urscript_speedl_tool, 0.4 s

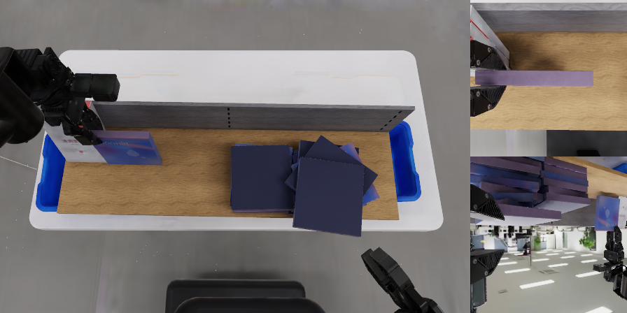R 271 711 18, -57 0 82, 3 -100 1, 38. L -323 741 285, 10 99 -12, -2 -12 -99, 18. Camera 1002, 0 95 30, 100 0 0

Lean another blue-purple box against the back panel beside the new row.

speedl(in_tool([-0.008, -0.051, 0.013, 0.00, 0.04, -0.03]), a=5) # right
rq_move(163) # right
speedl(in_tool([0.000, 0.000, 0.000, 0.00, 0.00, 0.00]), a=5) # left
rq_move(255) # left
